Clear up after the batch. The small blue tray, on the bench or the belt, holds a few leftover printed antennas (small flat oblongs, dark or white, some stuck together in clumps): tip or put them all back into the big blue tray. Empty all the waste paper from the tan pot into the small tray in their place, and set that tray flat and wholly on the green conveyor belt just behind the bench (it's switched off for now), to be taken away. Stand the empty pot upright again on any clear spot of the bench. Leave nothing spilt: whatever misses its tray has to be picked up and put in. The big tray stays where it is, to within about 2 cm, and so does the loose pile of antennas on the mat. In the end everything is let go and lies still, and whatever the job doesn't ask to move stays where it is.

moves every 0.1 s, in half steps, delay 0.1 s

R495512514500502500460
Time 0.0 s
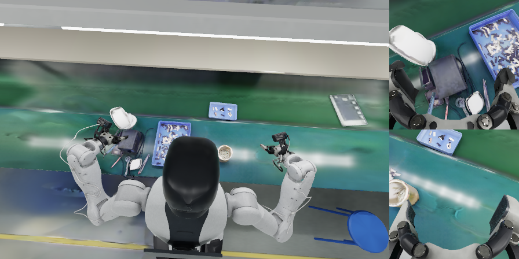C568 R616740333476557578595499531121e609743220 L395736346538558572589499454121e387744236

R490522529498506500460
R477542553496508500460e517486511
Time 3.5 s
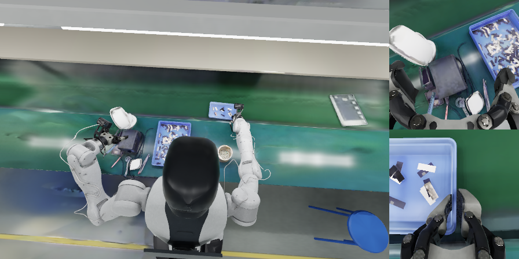C568 R591809410510566574599499488006e585750287 L395736346538558572589499454121e387744236

R498500500500500500494
R498500498500500500494
R500492498500500504494
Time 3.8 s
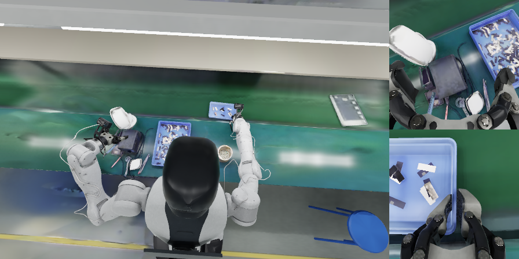C568 R591809410510566574599499488006e585750287 L395736346538558572589499454121e387744236

R500486500
R502472500503500510494
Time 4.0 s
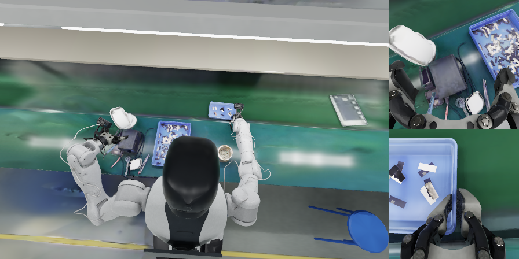C568 R591809410509567574599501488006e585750287 L395736346538558572589499454121e387744236

R500460500503500514494
R504458502503500512494
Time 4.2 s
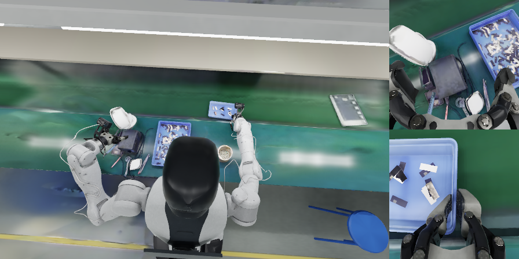C568 R590806410506567574599505488006e586750286 L395736346538558572589499454121e387744236

R502464502503500510494
R502480502500500506494
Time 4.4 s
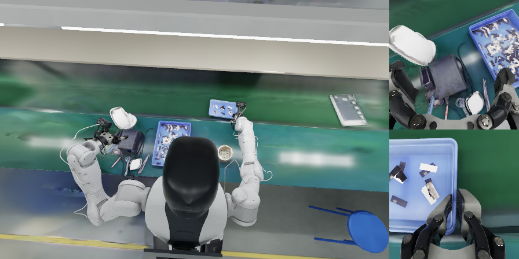C568 R590802410504566575599508488006e588750285 L395736346538558572589499454121e387744236

R502492500
R502496500
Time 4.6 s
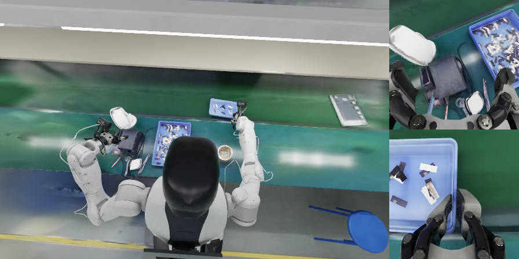C568 R590801410503567575599510488006e588750285 L395736346538558572589499454121e387744236

R502496502
R502496502
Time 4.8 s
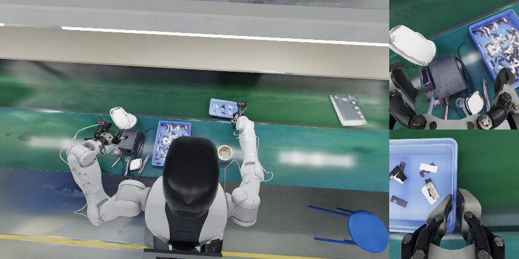C568 R591801410502567575599510488006e588749285 L395736346538558572589499454121e387744236

R502496502
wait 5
R484492497500492498494
R468484496500482496494
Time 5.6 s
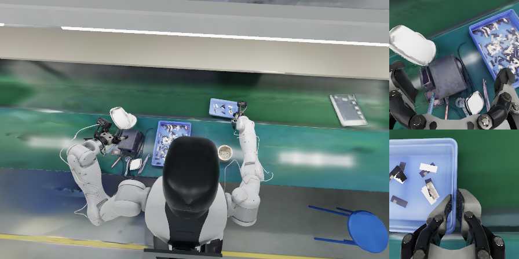C568 R590800410502567575599510489006e588749285 L395736346538558572589499454121e387744236

R440466494501468490494
R423458491501462486494
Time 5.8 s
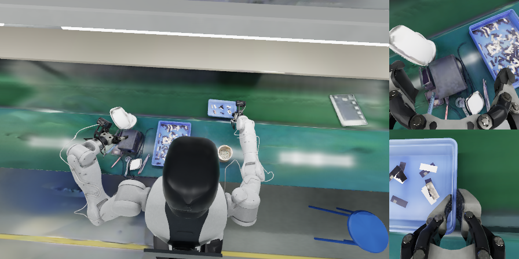C568 R586798410497567575600508497006e589749285 L395736346538558572589499454121e387744236

R407442492503458482494
R399434492503456478494
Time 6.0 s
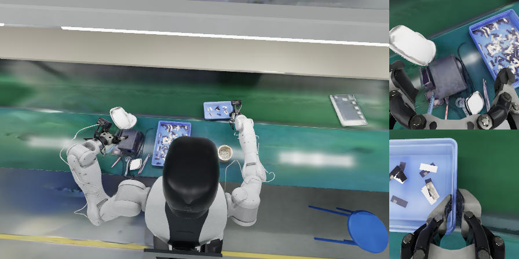C568 R578794409490567574599503511006e590749284 L395736346538558572589499454121e387744236

R393424492507456476494
R391424493511458477494
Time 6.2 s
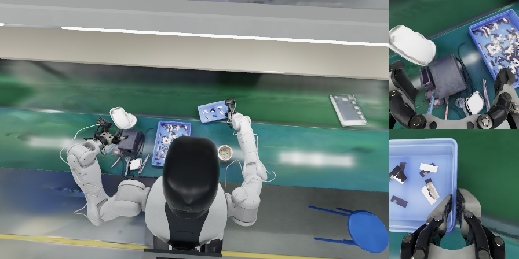C568 R568787408484567572596495526006e591747285 L395736346538558572589499454121e387744236

R389424489513462477494
R387424487513464475494
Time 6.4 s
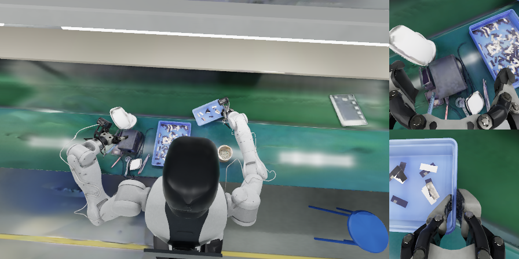C568 R558779407479566572591486539006e591746287 L395736346538558572589499454121e387744236

R379428481515464475494
R378432477517464475494
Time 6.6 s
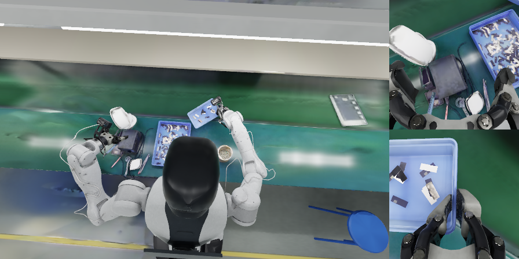C568 R547772406476565572584476549006e590745289 L395736346538558572589499454121e387744236

R378440469519466475494
R378442467521468475494
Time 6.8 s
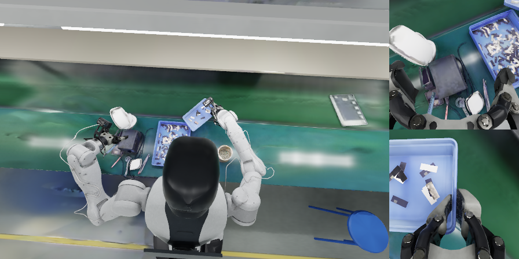C568 R535766404474563573574465557006e588744291 L395736346538558572589499454121e387744236

R375448459523468477494
R377450453525470478494
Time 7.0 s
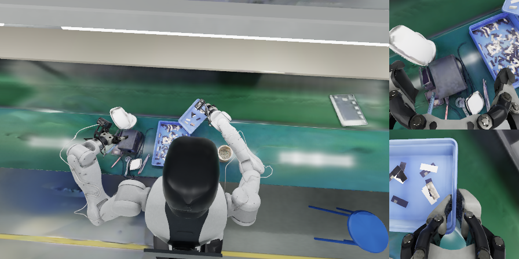C568 R524760400471560574564455562006e586744293 L395736346538558572589499454121e387744236

R378456445527472478494
R378460439529472478494
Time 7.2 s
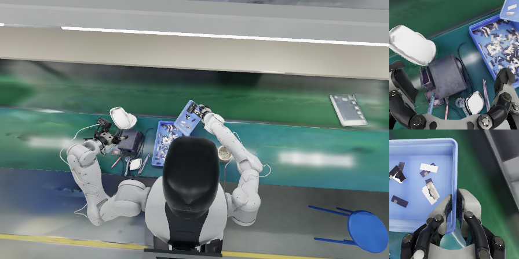C568 R512755396469556577554444563006e583744294 L395736346538558572589499454121e387744236

R384460439533470476494
R394458442537470476494
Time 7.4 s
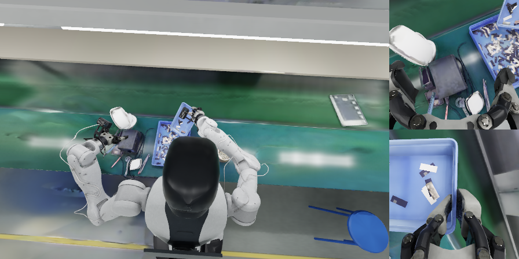C568 R501751391466550579543433561006e581744295 L395736346538558572589499454121e387744236

R411456451543472475494
R421458455547472475494
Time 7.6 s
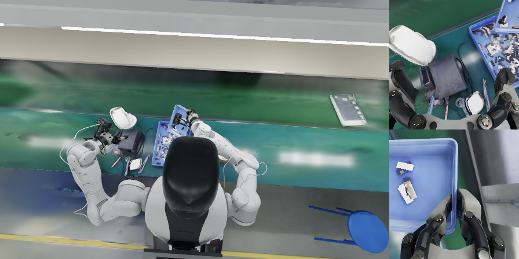C568 R491746386462542583531422554006e579744296 L395736346538558572589499454121e387744236

R433468448549472475494
R440478442551474477494
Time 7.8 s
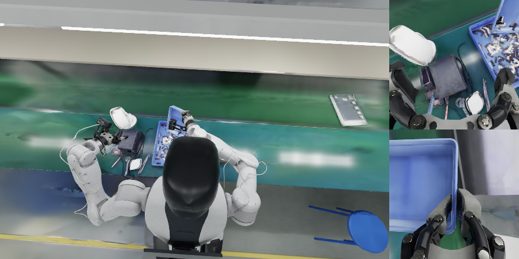C568 R482741380456528585515409538006e580743296 L395736346538558572589499454121e387744236

R450492433551474481494
R453502427551472483494
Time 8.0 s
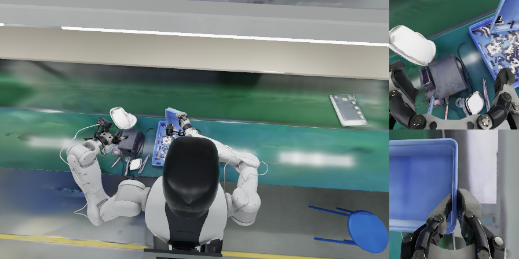C568 R477738374450514586506402520006e582743295 L395736346538558572589499454121e387744236

R467514424549474485494
R475522421547476487494
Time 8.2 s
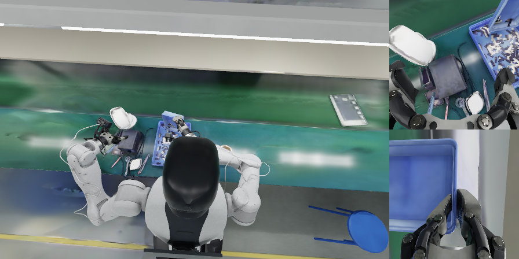C568 R474738368445504583501400506006e584743294 L395736346538558572589499454121e387744236

R485528423543478489494
R489528425540480492494
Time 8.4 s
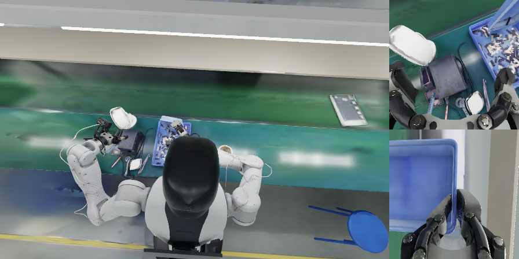C568 R472739361438492578498401488006e587743292 L395736346538558572589499454121e387744236

R498530430536484494494
R500532432534486496494
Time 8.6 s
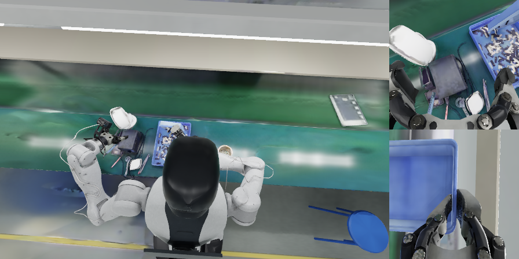C568 R471741353433482572496404473006e590744290 L395736346538558572589499454121e387744236

R500536436532492496494
R498538438532496496494
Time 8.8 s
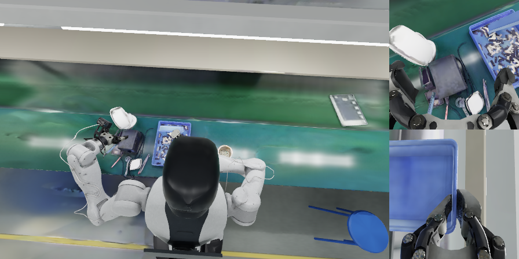C568 R471743347430474566497408461006e591745288 L395736346538558572589499454121e387744236

R497534446526498496494
R495530456520498499494e487498513
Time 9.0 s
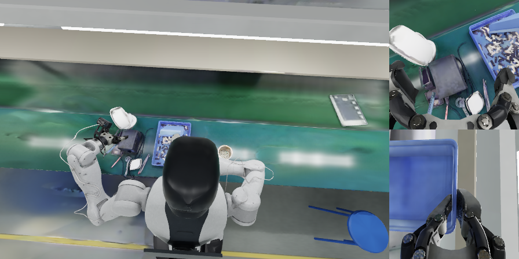C568 R472746341429468563496413450006e591746287 L395736346538558572589499454121e387744236

R497516476510498501494e489490519
R493506488
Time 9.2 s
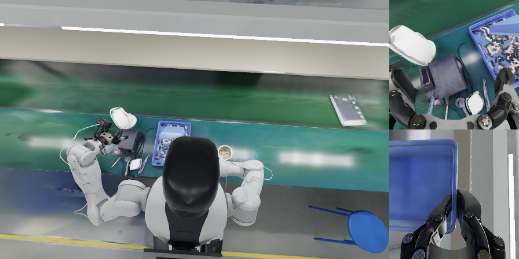C568 R472749337429464561496416446006e590747287 L395736346538558572589499454121e387744236

R496498496
R498498496
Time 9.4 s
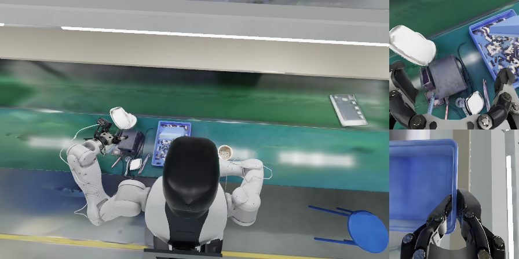C568 R471749337429464560496417445006e589746288 L395736346538558572589499454121e387744236

R498498496
hold
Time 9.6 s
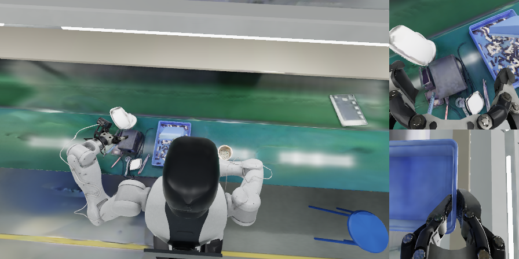C568 R471749337428464560496417445006e589746288 L395736346538558572589499454121e387744236

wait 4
R510488507492502504494
R523478515487504509494
R544458527477508515494 L520504499500504500460e482474475
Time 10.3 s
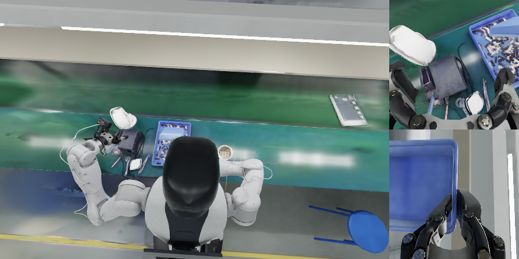C568 R473747338430465562498414449006e591745288 L395736346538558572589499454121e387743235

R558446537469510520494e538468502 L540508498500508500460e478466469
R571440542464512526494e546464497 L572524492496516504460
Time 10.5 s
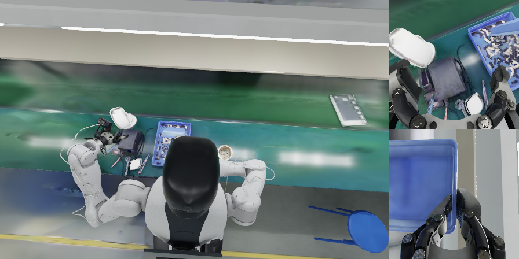C568 R477744341434467567501410457006e593744287 L397736346539557572588499453100e386742234

R579442543462514528494 L594528492496520504460
R585460545460516530494 L618528493498524502460e490486495
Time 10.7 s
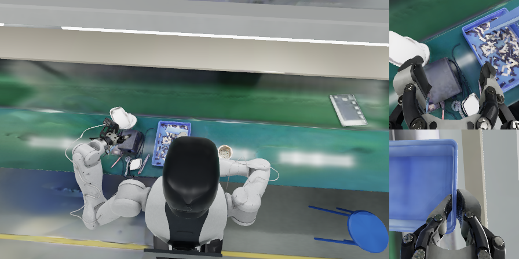C568 R484739345440471575508405470006e598740287 L405739345542558569585500448072e385740232

R587472545458516531494 L630528492498526502470e484482503
R587492545456514531494 L634534488496528504485
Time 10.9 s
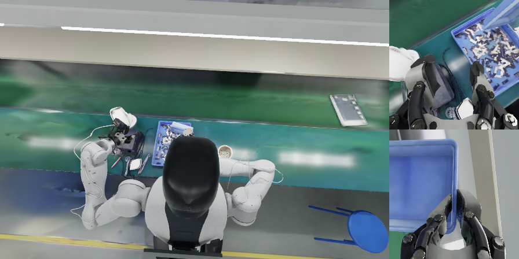C568 R493736350447477582518403484006e602738285 L416741345547558566581500441044e384739232

R587502543458514531494 L636532488496528504495
R589516541458516531494e540488458 L636528490498528502500
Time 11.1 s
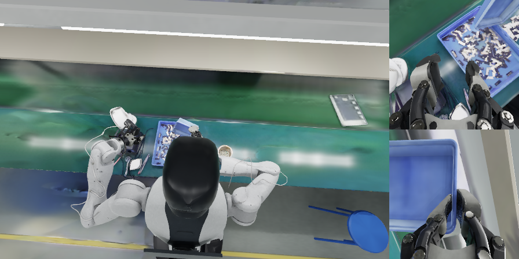C568 R502736355454486588529404500006e606736282 L429745344552560560575501434035e382738234

R589524539458516531494e537490456 L636528490498528502500
R588538537458516531494 L634528490498528502500
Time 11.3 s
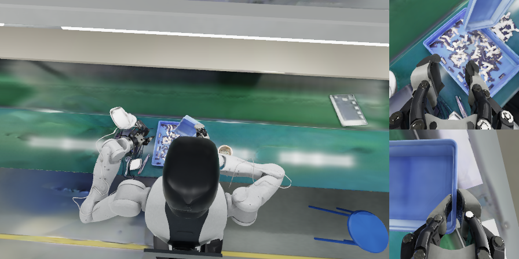C568 R510738359460495591539409513006e610734278 L443748343557561555569501428035e381737239

R588544537460514528494 L636526490500530502500
R586552535460514528494 L634526490500530502500
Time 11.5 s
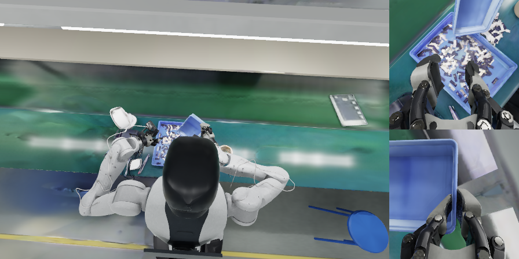C568 R519743362464506593550417525006e614733274 L456751342561562549562501421035e379737246

R590554537460516526495 L634526490498528504500
R590562535460516526495 L632528492498526504500
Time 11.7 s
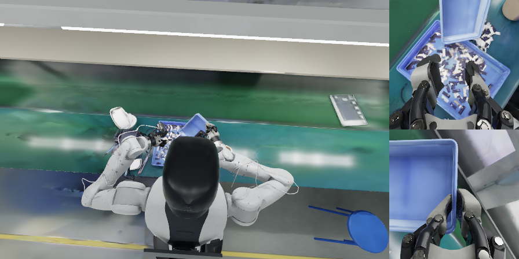C568 R527749366468517593560428534006e617730271 L469754341565563543554501416035e381739255

R590566535462516526494 L636524494498528502500
R588572531460514526495e514494467 L636524492498528500500
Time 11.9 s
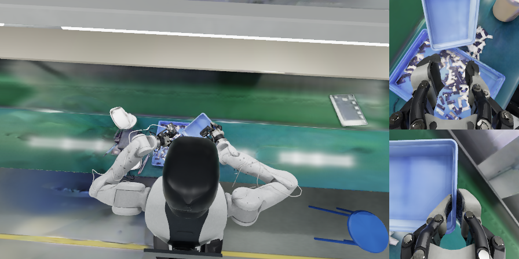C568 R536756369470528591569440541006e619728268 L482757340567564536546502411035e386743264

R588574531462514526495e510498471 L636524492500528500500
R590578529462516526495 L634528492498528502500
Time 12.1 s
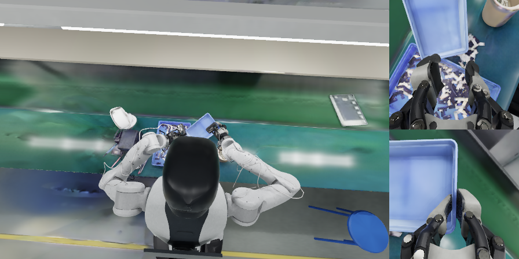C568 R544763372470538588576454546006e621727265 L495760340570565529537501407035e395748273

R590584527461516524495 L632528492498526502500
R590586527463516524495 L632526494498526502500
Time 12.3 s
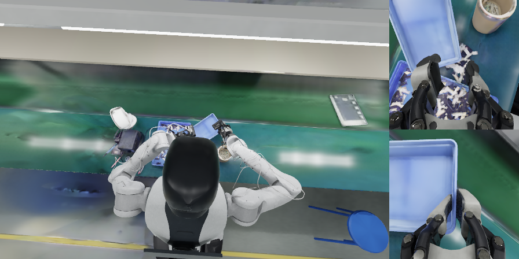C568 R552772374470548583582468548006e621727263 L508763339572565522529501404035e404751280

R588588527463514524495 L632528492498526504500
R580582523465514522495 L630528492498526504500
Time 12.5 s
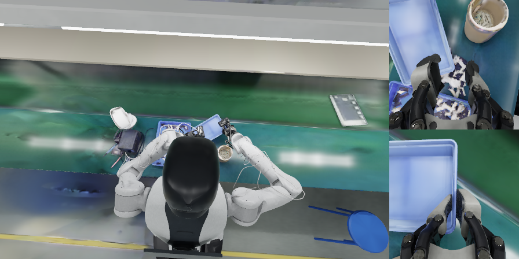C568 R560781376469556577586482547006e621727263 L521765338574566515520501402035e414753286

R571574520469512522494 L630530492498528502500
R551554515479508515495e485524509 L618528495498524502500e593478548
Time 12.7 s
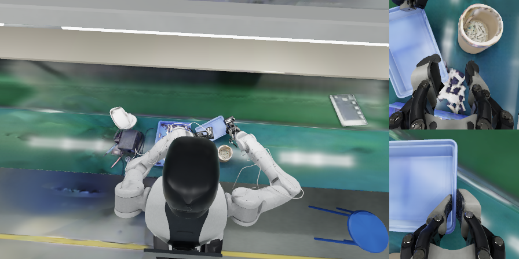C568 R567790378468563571589495545006e620728264 L534768337574567508510500401035e425752291

R539540514487508509495e486522507 L604524496498520504500
R514520507494504506495 L576518497500516504500
